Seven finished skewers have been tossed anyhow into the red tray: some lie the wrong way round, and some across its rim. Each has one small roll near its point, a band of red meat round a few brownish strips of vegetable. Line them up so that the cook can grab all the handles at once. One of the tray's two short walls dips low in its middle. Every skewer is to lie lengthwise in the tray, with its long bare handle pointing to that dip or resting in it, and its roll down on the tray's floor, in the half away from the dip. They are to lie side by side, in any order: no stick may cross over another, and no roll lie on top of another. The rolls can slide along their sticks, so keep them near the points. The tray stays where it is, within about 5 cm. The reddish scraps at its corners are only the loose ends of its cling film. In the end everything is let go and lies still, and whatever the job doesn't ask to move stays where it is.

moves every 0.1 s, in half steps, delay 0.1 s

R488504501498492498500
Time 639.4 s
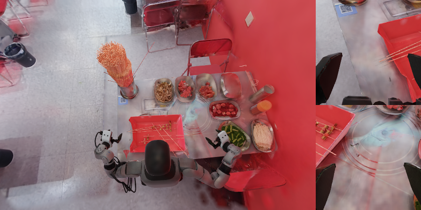C570 R583746293451557566583506556082e578728227 L428749296526559576596494471082e431747235

R476510502498484496500
R446522502493464488500
R422530501493448484500e513472509
R396540501493430478500e517464519
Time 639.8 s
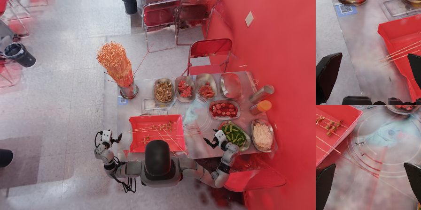C570 R576749294445563555573504568082e579727229 L428749296526559576596494471082e431747235

R380544502494420476500
R374546502500414476495
R378550498500414474495
R383554494504414474492e515472579
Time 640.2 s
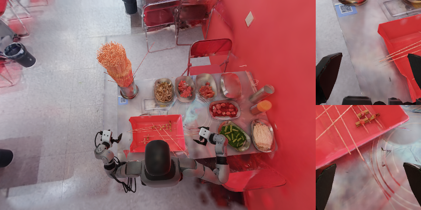C570 R555756295436572525531496595078e582722238 L428749296526559576596494471082e431747235

R385554491506414474492e508468594
R389554485509412477492
R393554485509412479492
R404558478507410480492
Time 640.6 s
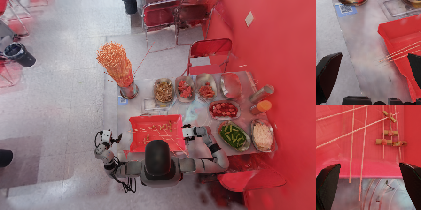C570 R537761297440580502484485598068e582721252 L428749296526559576596494471082e431747235

R412560474509408477492
R426558471509406477492
R436550478515406479492
R447538481517402481492e431512583
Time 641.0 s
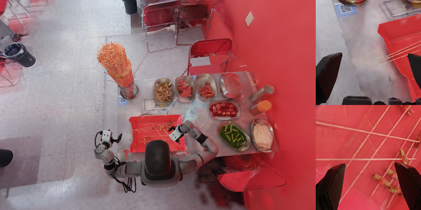C570 R519769294454586478432482571057e574730270 L428749296526559576596494471082e431747235

R455534481517400483492e427498579
R470526476513398481492
R476522471511396481492
R496510472515396479492
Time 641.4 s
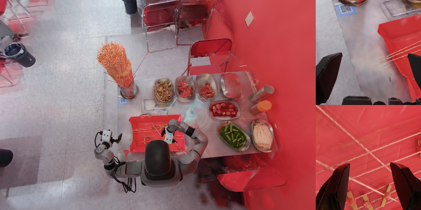C570 R509774289483592466402485510045e560730284 L428749296526559576596494471082e431747235

R508502473517396479492
R518502471513410481492
R518504471509424483492
R515504479507450488492
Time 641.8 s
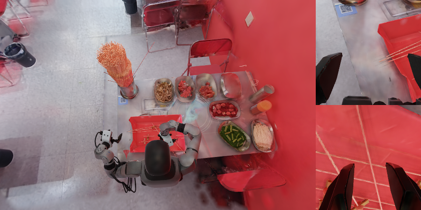C570 R511775285511595472410497456034e550725291 L428749296526559576596494471082e431747235

R509504489507466491492
R504502498506484496492e489478509
R500498502504492500492e490478507
R498496502504496500494
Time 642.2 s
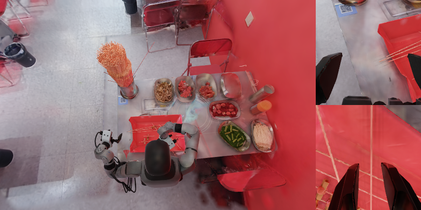C570 R512776283517596476417501444024e548723292 L428749296526559576596494471082e431747235

hold
R498496504
R496496506
R498496504
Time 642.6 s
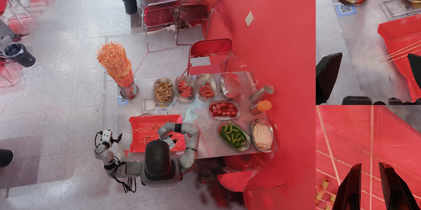C570 R512776283518596477418502443020e547722293 L428749296526559576596494471082e431747235

hold
hold
hold
hold
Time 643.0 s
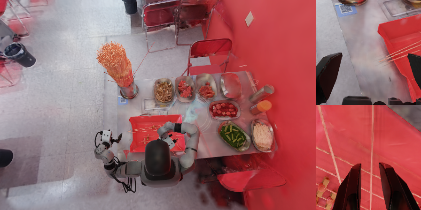C570 R512775283518596478418502443020e547721293 L428749296526559576596494471082e431747235

R500504498498500500495
R498510498498500500495
R498520498498500500495
R500528498e490496503
R502532498e488492505
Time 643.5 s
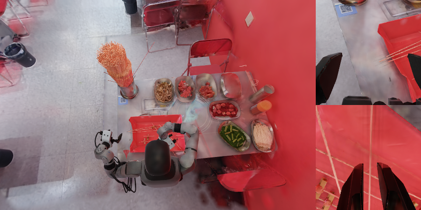C570 R511778283517596477418501443014e546722293 L428749296526559576596494471082e431747235

R504532500 Le495490488
R502528498 Le493488486
R502520500 L504496500
R502512500498502500495e492490503 L511498509502506502500
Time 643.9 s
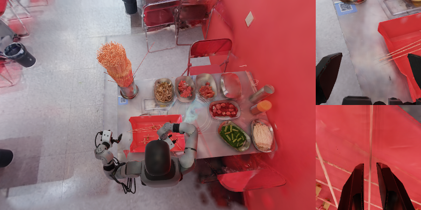C570 R512782283518596477418501443014e545721294 L429749296527559576596493471082e430746234

R502508500498502500495e492484505 L517502515500512504500
R504506500498500498495 L542512527497530510500
R504506500498500498495 L559518538495542514500
R500490500 L581526549493558518495
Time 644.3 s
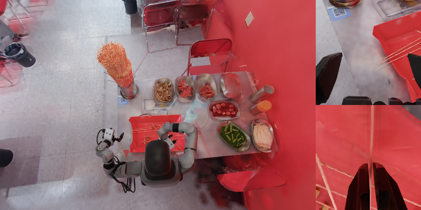C570 R512783283517596476418501443003e544719294 L433749300533560573592497461082e429745237

R496478498 L596530554493568520495e479470549
R504452498502502500500 L606536551493574522492e482466557
R514434503504504500500 L611538545493578520492
R541420513510508499500 L613540537495578522492
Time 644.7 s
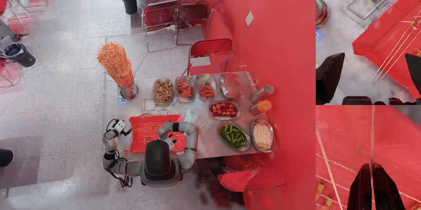C570 R513776284518596478417503444002e547713293 L452753311552568551563509423072e427740249

R561416518512510497500e561414476 L612544529496580524492
R590424524516518497500e581418457 L615548515496584530492
R610436527516522495500 L615550505494584534492
R624452524514528495500 L617550486494584538492
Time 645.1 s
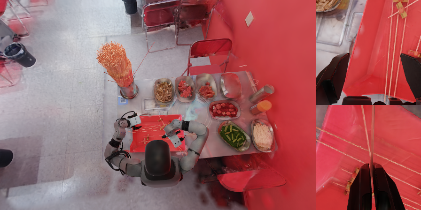C570 R525763289517598487412509453002e557702289 L470757315558577525521516403062e429736263

R626454530514532495500 L617550478497584542492
R626462530512538497500 L612548465501582548492
R630466534512544499500 L614548459503582552492e592462584
R620474530510542499500 L609546451505574554492e607456573
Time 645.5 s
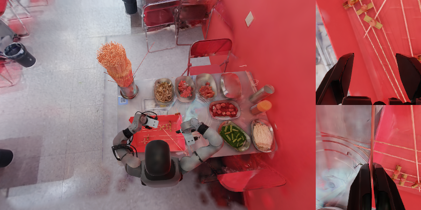C570 R547755295516598492404514474002e571697275 L492765311540592497463513408050e443733280

R608482523506540502500 L605544447507568554492
R577494515502530500500 L587548448507552544492
R555498510502522500500 L568542462510540535492
R526502506502510500500 L539530483507520520492e563478508
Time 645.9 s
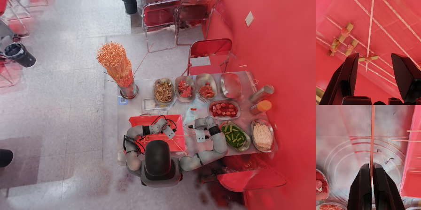C570 R564751299514599493401513496002e576696268 L511773300503600493424498435037e464726290

R514500503500506500500 L526520494505510508492e538474506
R508502501 L514512495498502500492
R506502500 L513508491496500494492
R504502498 L514500495497498492492
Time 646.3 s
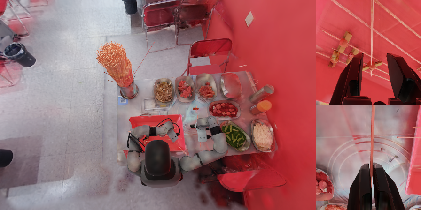C570 R565751300513599494401513498002e576697268 L513776300495600497420494440025e470724290

R504502498 L514496497497498492493
R504502498 L512496499497496492500
L514496499497498492500
L512494499499498492500
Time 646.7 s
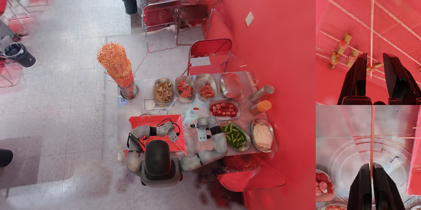C570 R565751299513599493401513499002e576697268 L513776300496600496420495440019e470724290

L508494499
L506496500
hold
hold
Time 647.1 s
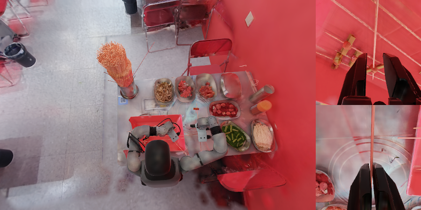C570 R566751299513599493401513499002e576697268 L514776300499600496421497439019e470724290

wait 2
L500506500500500500495
L498512500498498500495
L496524500
L494534500e504502500
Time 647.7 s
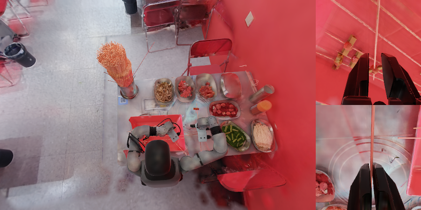C570 R566751299513599493401513499002e576697268 L515776300500600496421497439014e470724290

L492538501500498502500e504502500
L492538499
L494530498
L496524498
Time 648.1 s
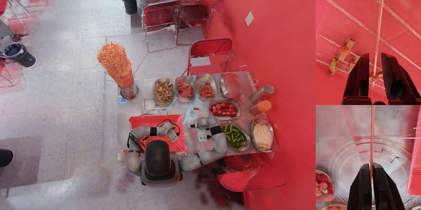C570 R566751299513599493401513499002e576697268 L514781300500600496422497438014e470725290

L496514498500500502495
L496510500500500502495
L496508500498500502495
L496508498498500502495
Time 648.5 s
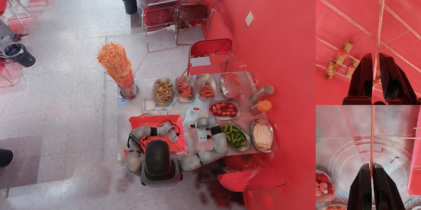C570 R566751299513599493401513499002e576697268 L514783300500600496422497438008e471726290

L496494498498500502495
L496482498
L501458508502506506500
L507442514507512510500e520446505
